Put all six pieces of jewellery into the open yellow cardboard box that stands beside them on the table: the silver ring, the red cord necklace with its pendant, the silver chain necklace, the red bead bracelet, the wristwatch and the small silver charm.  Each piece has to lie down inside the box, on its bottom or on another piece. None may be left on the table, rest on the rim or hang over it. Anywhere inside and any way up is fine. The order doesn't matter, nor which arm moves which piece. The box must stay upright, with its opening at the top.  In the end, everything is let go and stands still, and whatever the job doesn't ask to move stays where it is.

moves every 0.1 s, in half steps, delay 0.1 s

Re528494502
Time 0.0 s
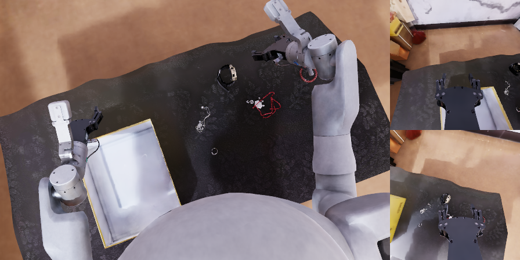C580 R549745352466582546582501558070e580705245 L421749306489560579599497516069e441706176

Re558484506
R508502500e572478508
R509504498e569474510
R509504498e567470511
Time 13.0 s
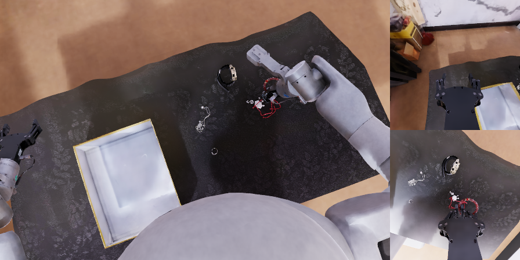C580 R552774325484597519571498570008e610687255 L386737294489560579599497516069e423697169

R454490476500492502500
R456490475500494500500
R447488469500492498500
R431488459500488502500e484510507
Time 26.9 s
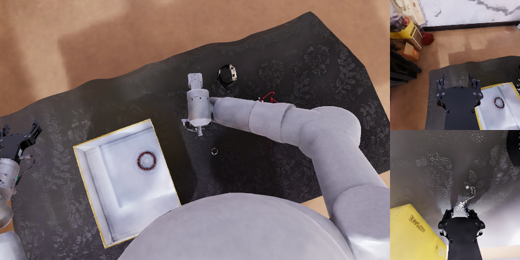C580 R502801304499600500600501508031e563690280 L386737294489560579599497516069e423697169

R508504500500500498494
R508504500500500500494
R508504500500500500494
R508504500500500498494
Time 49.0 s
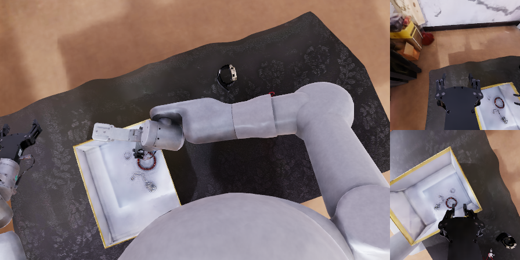C580 R461765286463593505510498599026e559680290 L386737294489560579599497516069e423697169

R548490526501494494500
R549498528503494495500
R562504527501490494500
R574504537504492493500
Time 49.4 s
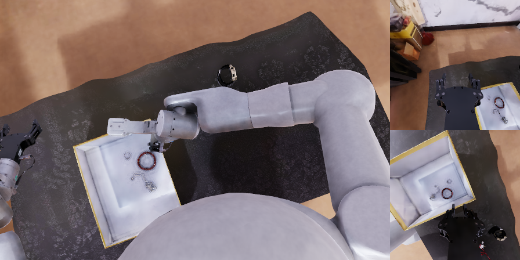C580 R472764290467594503504498600026e566674294 L386737294489560579599497516069e423697169

R551502529503494495500
R548502524501494494500e523462517
R560504528501492494500e527456518
R572504537504490493500
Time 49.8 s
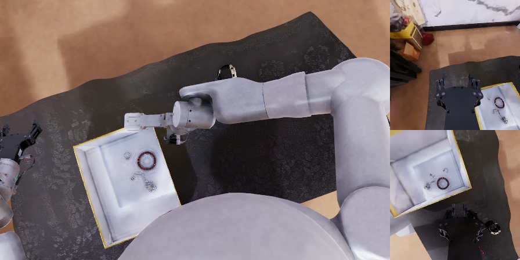C580 R483765295470596502498497600026e572667297 L386737294489560579599497516069e423697169

R552502527503494495500
R550502524501494494500
R560504526501490494500
R572506537502492492500
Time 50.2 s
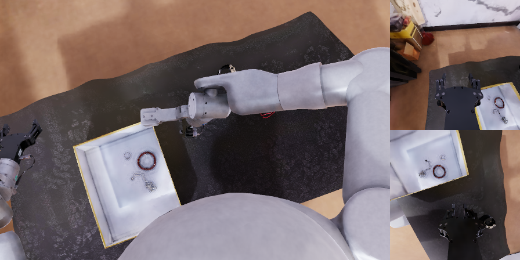C580 R494766300474597501491496600026e578661298 L386737294489560579599497516069e423697169

R552504525501496494500
R550502526501494494500
R560504526501490494500
R572506537504492493500e536478495
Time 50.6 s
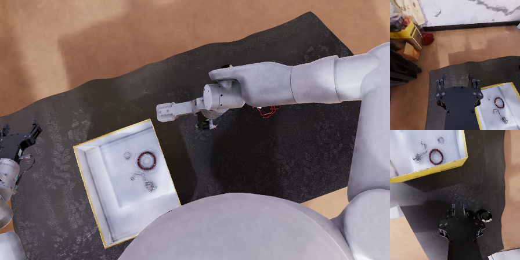C580 R504767304478597500486497599026e582657299 L386737294489560579599497516069e423697169

R552504525501496494500
R551504522501496496500
R560504528501490494500
R574506535502492492500
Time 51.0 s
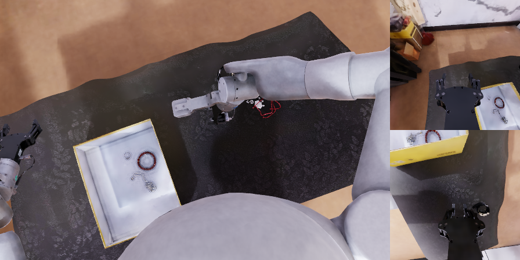C580 R517768310482598500479497598026e587653298 L386737294489560579599497516069e423697169

R550502526501496494500
R552504525501494494500
R560506526501490494500
R575508533502492492500
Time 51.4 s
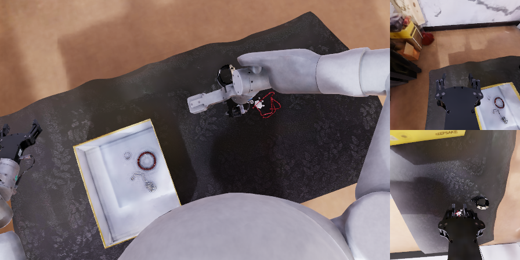C580 R528769315486599499473497596026e591650298 L386737294489560579599497516069e423697169

R550504524501496494500e522496490
R550506524501496494500e522500490
R560510524501492496500
R574512529501492494500
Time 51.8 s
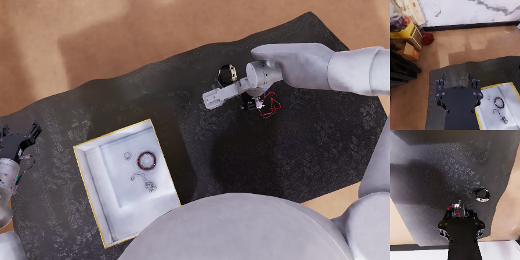C580 R537770319489599499468497595026e594648297 L386737294489560579599497516069e423697169

R553506523501496494500
R548510524501496494500
R558516526501492494500
R568518528502492492500e519512487
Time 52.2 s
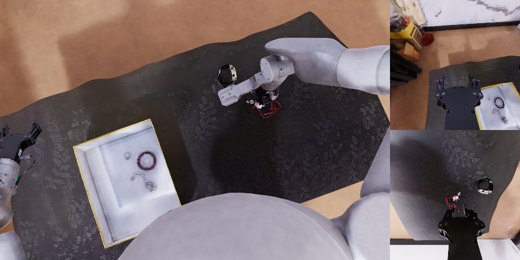C580 R548773324493600499462498593026e596648296 L386737294489560579599497516069e423697169

R551512519501494494500e519514487
R534520511498498498500
R525526509498498498500
R521526508501496496500
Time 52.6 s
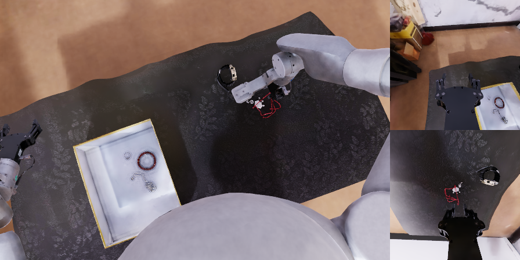C580 R558777329497600500458499591026e598650294 L386737294489560579599497516069e423697169

R518522504
R514518503
R512514502500498498500
R510512502
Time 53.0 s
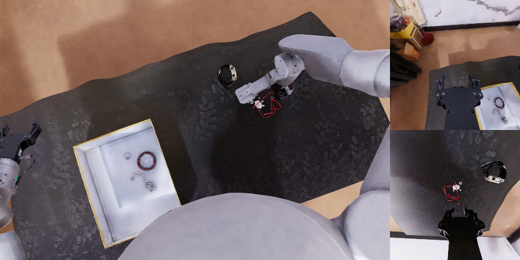C580 R561780330498600500457499590026e597652294 L386737294489560579599497516069e423697169

R507510504e503514495
R508510502500498498500e503514495
R508510500
R510508502
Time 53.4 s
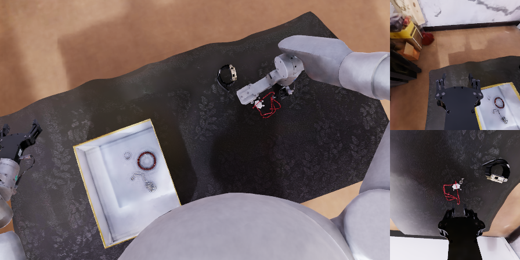C580 R562782330499600500455500590026e597654294 L386737294489560579599497516069e423697169

R504506503
hold
hold
hold
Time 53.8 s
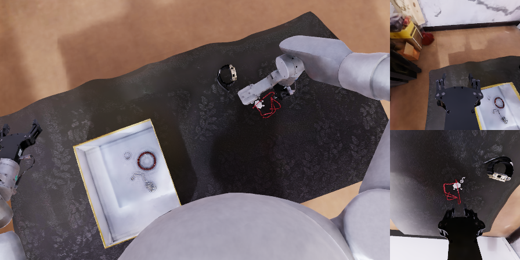C580 R563783330500600500455500590026e596655294 L386737294489560579599497516069e423697169

hold
R502508502500494500500
R502516502500490500500
R504524501500490498500
R502526498500492498500
R502522498
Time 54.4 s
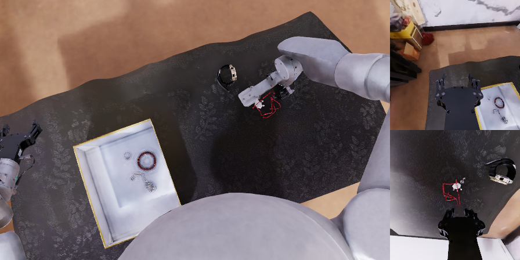C580 R563786331500600500450499587026e594657294 L386737294489560579599497516069e423697169

R503516496
R502514498
R500512498
R500512498
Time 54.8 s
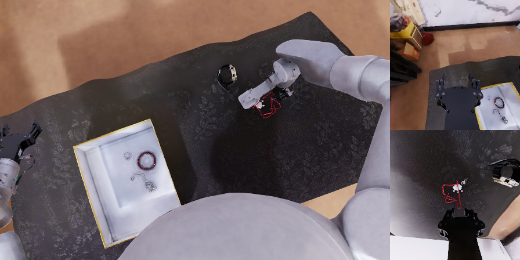C580 R563790331500600500449500586026e592659294 L386737294489560579599497516069e423697169

R500510498
R500510500
R500508500
R500504500500500500494
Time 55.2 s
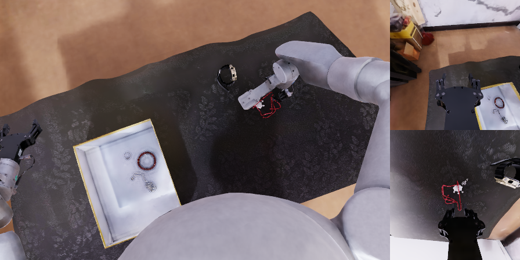C580 R563792331500600500449500586026e591661294 L386737294489560579599497516069e423697169

R500500500500500500494
R500500500500500500488
R500500500500500500488
R500500500500500500489
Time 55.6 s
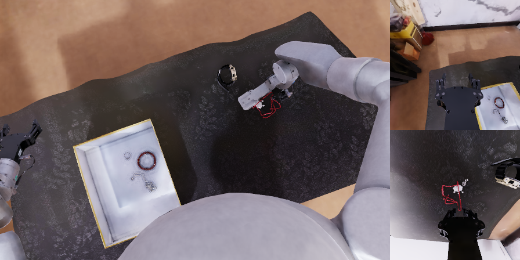C580 R563792331500600500449500586014e591661294 L386737294489560579599497516069e423697169

R500500500500500500492
R500500500500500500494
R500500500500500500495
R500500500500500500495
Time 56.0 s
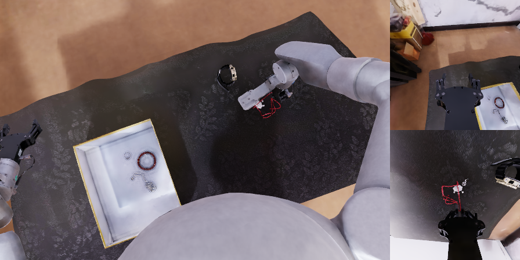C580 R563792331500600500449500586006e592660294 L386737294489560579599497516069e423697169

R500500500500500500495
R500500500500500500504
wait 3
R496478499
R493458496500502502500
R470446486499508504500
R448444475499512506500
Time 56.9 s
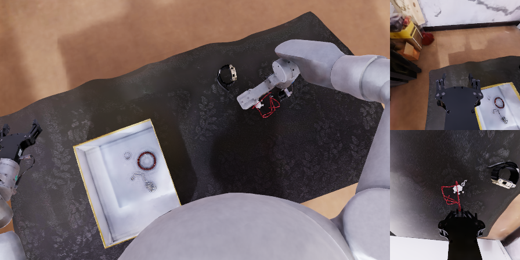C580 R560786329499600500451500587005e594657295 L386737294489560579599497516069e423697169

R433454470498510508500
R438464473499510506500
R438470471499510506500
R460480484501506504500
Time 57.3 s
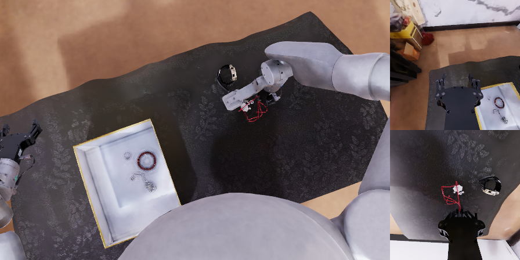C580 R547778323495600499458499591005e595654295 L386737294489560579599497516069e423697169

R461484482499506504500
R450480474499508504500
R435476469499508506500e498512498
R457484479499504504500e501512496
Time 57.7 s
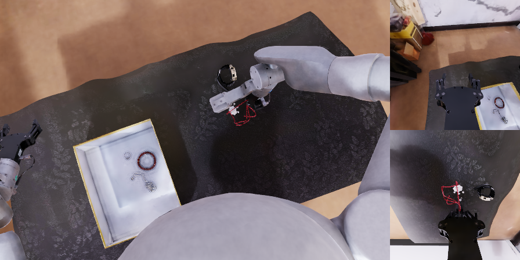C580 R537774319492600500464497593005e595654295 L386737294489560579599497516069e423697169

R460488478499506504500
R449484471499510504500
R431480466499508506500
R458488477
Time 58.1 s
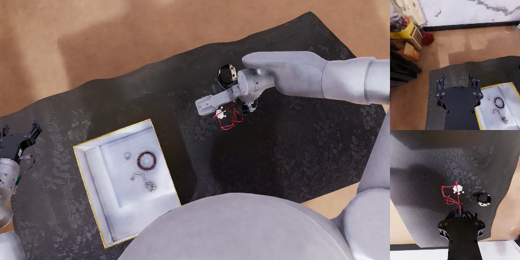C580 R529771315490599500469497595005e594656295 L386737294489560579599497516069e423697169

R458488477499504504500
R448484473499510504500
R432482464497508505500
R458490477
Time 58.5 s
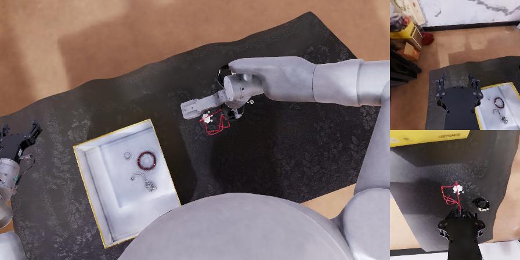C580 R518768309487599500475497597005e590658296 L386737294489560579599497516069e423697169

R458488477499504504500
R448484473499510504500
R432482462499508506500
R458490475499504504500
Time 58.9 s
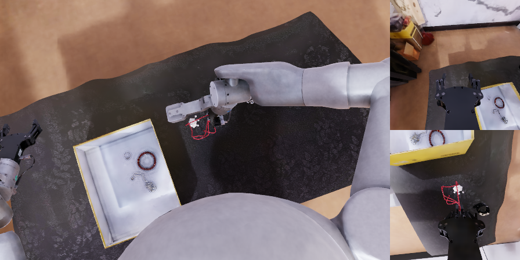C580 R507765304484599501480496598005e586662296 L386737294489560579599497516069e423697169

R458488475497504504500
R448484473499510504500
R431482466499510506500
R458490473497504504500
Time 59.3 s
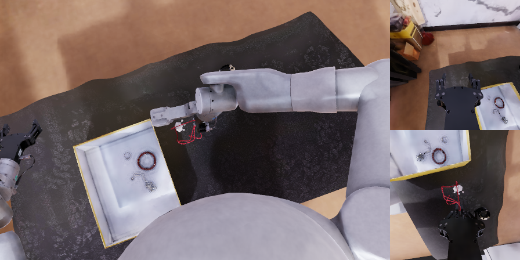C580 R499763300482598501485496599005e582666295 L386737294489560579599497516069e423697169

R458490475499504504500
R448486473499510504500
R432482462496508507500
R458488475497504505500e473506501
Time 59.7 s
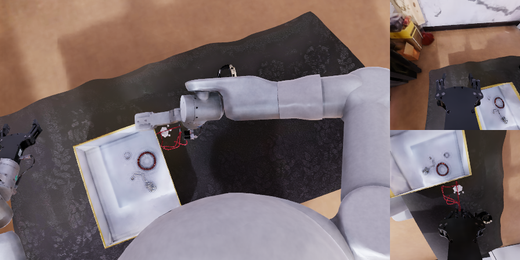C580 R487760294479598501491497600005e576672294 L386737294489560579599497516069e423697169

R460490478499506504500e471504502
R449484480502508502500
R434480464499508506500
R460490476499506504500
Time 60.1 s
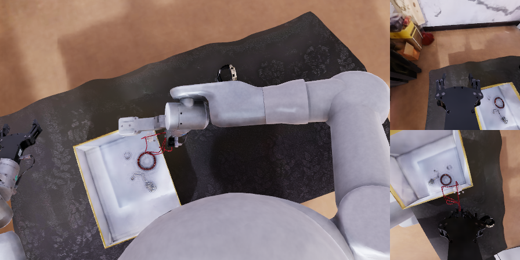C580 R479757290477597503496496600005e570675293 L386737294489560579599497516069e423697169

R460492474497506504500e468506498
R448490475499508504500e455504499
R433484470501508506500
R459490480
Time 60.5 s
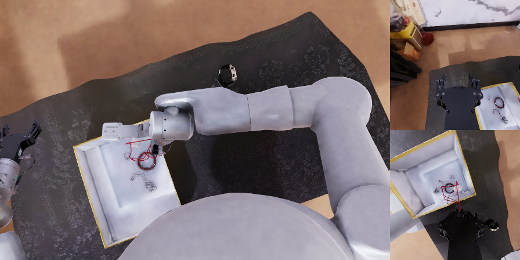C580 R469755285474596503502497600005e563678291 L386737294489560579599497516069e423697169

R460502474497506504500e462502496
R448510475499510504500e451502492
R435510470501508504500
R460506478
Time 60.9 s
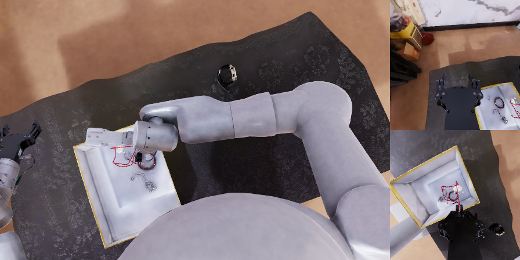C580 R459755280471596505508497600005e555680289 L386737294489560579599497516069e423697169

R467524479497504504500
R463544482497508504500e461496492
R460556474497510504500e453498489
R472560488502508502500
